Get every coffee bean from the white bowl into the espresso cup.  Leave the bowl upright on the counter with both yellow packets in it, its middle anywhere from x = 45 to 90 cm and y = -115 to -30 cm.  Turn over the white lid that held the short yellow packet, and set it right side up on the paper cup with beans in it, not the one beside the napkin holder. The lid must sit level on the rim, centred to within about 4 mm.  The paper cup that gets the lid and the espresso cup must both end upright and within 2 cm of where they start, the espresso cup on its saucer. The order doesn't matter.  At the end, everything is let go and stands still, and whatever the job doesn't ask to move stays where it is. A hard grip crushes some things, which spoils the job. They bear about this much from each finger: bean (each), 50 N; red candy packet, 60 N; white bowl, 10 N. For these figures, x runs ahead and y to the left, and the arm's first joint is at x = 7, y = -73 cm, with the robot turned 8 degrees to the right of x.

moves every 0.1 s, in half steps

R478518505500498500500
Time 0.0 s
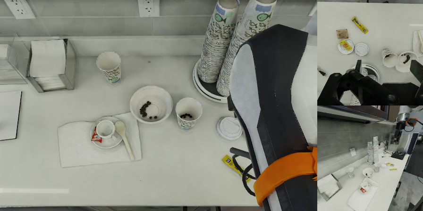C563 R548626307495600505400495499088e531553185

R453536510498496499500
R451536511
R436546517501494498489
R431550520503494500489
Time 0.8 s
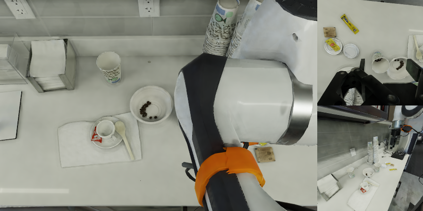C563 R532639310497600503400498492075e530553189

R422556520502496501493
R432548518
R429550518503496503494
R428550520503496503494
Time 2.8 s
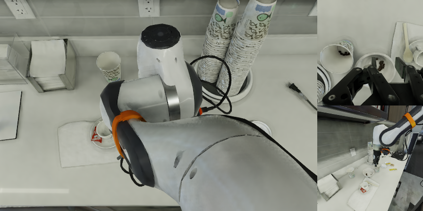C563 R496678331499600501403499475039e525560227

R473554593501494498500
R477546580
R477550583501494498493
R477552586503494497493
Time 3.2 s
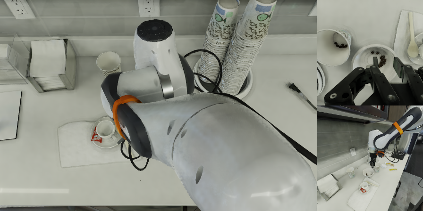C563 R493685341499600500404499473032e524565238

R475556594503492497495
R480548583503494497500
R480552585501492498494
R483550585503492497494
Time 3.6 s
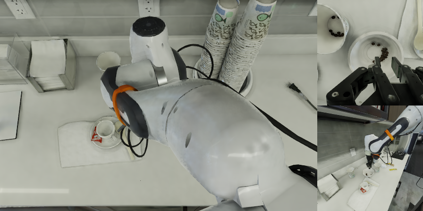C563 R490693350499600501405499470026e523573248

R484548584501492496495
R486544575501492496500
R491534560500492497500
R494526550498492496500
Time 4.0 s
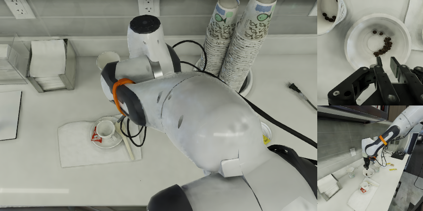C563 R488699359499600502405500468023e521581255

R498518543498492496500
R499514536498492496500
R500512531498494496500
R501510527497494495500
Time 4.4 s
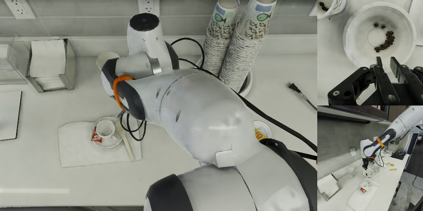C563 R487702363499600502406499467023e521585259

R501510524498494493500
R501510524498494493500
R501510524500494494500
R502506520498494496500
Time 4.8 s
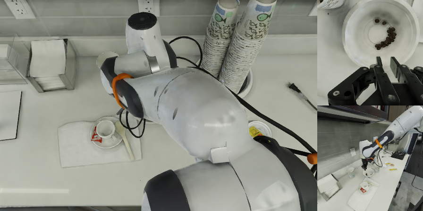C563 R486704366499600502406500467023e520588261

R505502515498494496500
R507500511498494496500
R506498508498496496500
R506498505498496496500
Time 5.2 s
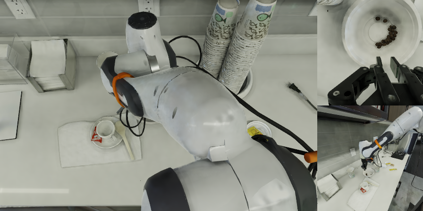C563 R486704367499600502406500466023e520589261

R507496504498496496500
R505498504498496496500
R503498503
hold
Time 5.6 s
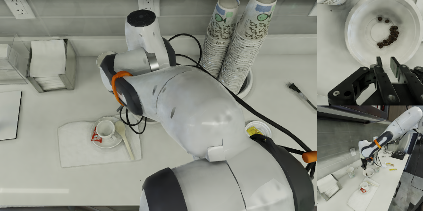C563 R487704367501600501407501464023e519589262

hold
hold
hold
hold
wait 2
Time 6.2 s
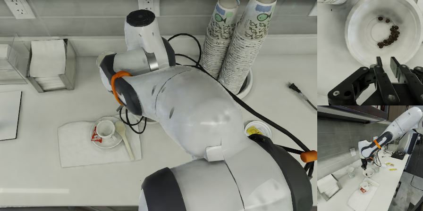C563 R487704367501600501407501464023e519590262

R507508477500496500513
R515516452500492500513
R522526424500488500510
R528528406502488501500
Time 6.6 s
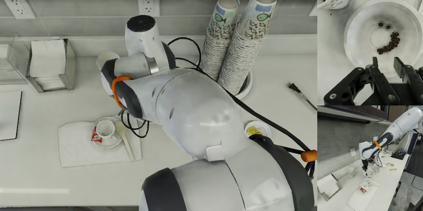C563 R488708363502600499408501461036e519589261

R529518407504488501500
R526524414504490501500
R521526426506492502500
R516530438506494502500
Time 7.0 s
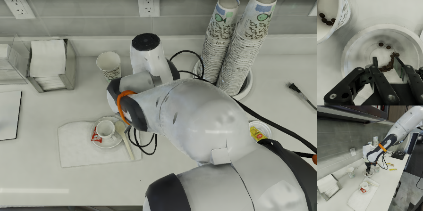C563 R491714354503600499410502456036e521585259

R512524452505496504500
R509520465505498504500
R505516478506498502500
R503516484506498502500
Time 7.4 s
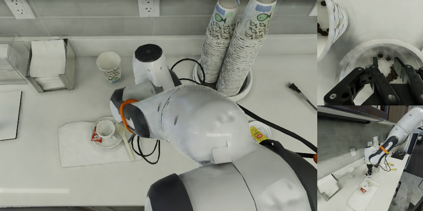C563 R492718350503600498411502455036e521584259

R502516488506500502500
R501516490506500502500
R500518494506500502500
R500518494506500502500
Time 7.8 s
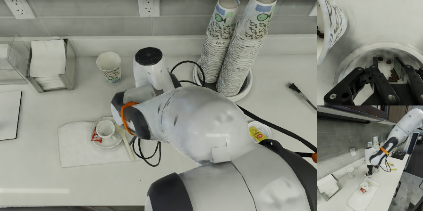C563 R492720349503600498411502454036e521585259

R498520496505502504500
R498520496505502504500
R498516496505502504500
R498510499507502504500
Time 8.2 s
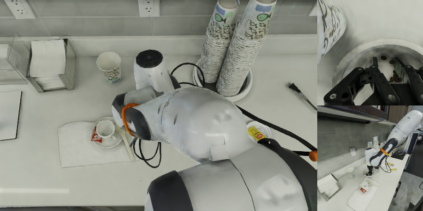C563 R492722349503600498411502454036e521586260

R498506499507502504500
R497504497506502502500
R498504496505502504500
R498504496
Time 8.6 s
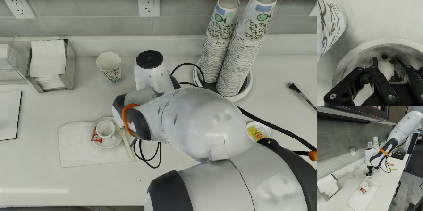C563 R492722349502600499411502454036e521586260

R498502496
R499502492
R499502492
R499502492
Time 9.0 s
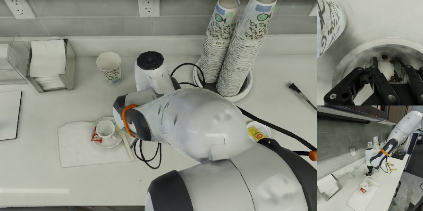C563 R492723350502600501411502454036e521586260

R501502490502500501463
R501502490502500501463
R501502490500500500466
R502504488499500502476
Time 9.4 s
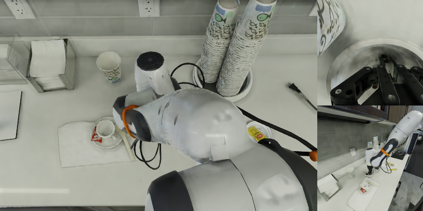C563 R492722350501600502411502454011e521586260

R502504488497502500485
R502504488497502500492
R502504488497502500492
R502504488497502500492
R502504488
R502504488
R502504488
R502504488
R502504488
R502504488
R502504488
R502504488
R502504488
R502504488
R502504488
R502504488
R500476487
R496446486
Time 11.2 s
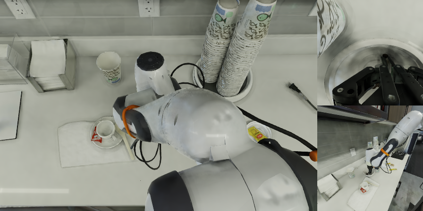C563 R492722350501600502411502454008e521585259

R484404481497504500492
R470364477497508500492
R442372466497518500492
R420396455496528502492
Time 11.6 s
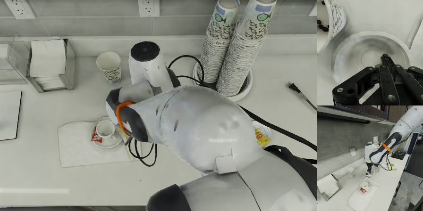C563 R488709350502600503410503457008e521580254

R406430447496534502492
R400460444494536500492
R402476445494538500492
R404480450494540500492
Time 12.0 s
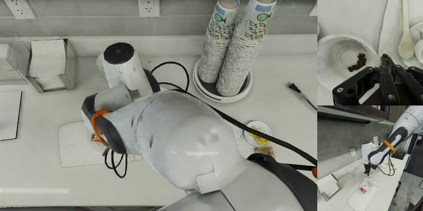C563 R473705343501600502404502471008e516576250

R436480464494530500492
R438476468497532500492
R435476468496534499492
R423474464496538499492
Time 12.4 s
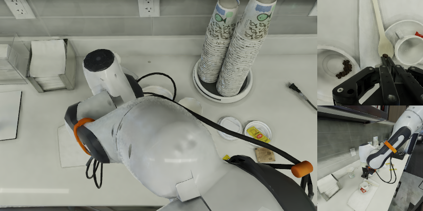C563 R463705339501600502401502485008e512576249

R438474471496530499492
R438480474496528499492
R446486480496526499492
R449490483496526499492
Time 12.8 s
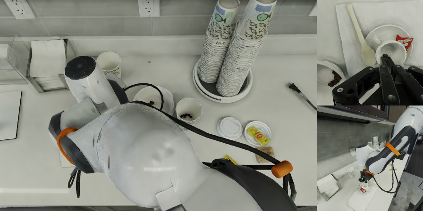C563 R454705334501600502400502497008e508576247

R455490488497522500492
R470500495497516500492
R483510501497512500492
R492516506497510500492
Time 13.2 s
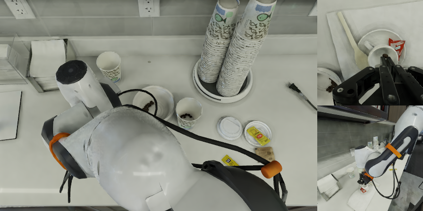C563 R451706332502600501400502502008e506576247

R492516509497508500492
R491516511497506500492
R487514512499506502492
R486512514500506503492
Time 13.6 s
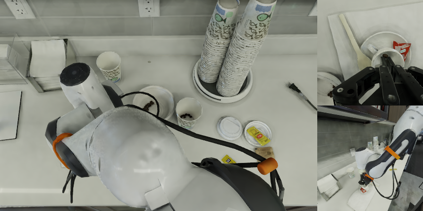C563 R453709332503600500400503503008e506578248

R484512515500506503492
R483506517500506503492
R483502517
R481496516
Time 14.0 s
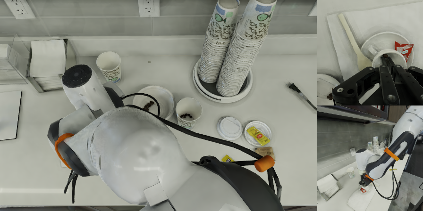C563 R453711332503600500400503503008e506578249

R481494516
R481494516
R483496514
R488498508
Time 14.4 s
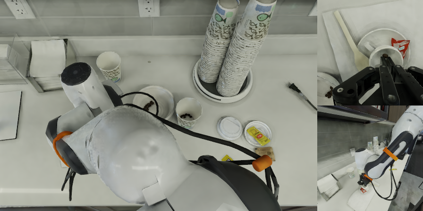C563 R451710334501600501400501505008e505579249

R495500503
hold
R503500497
R504498495
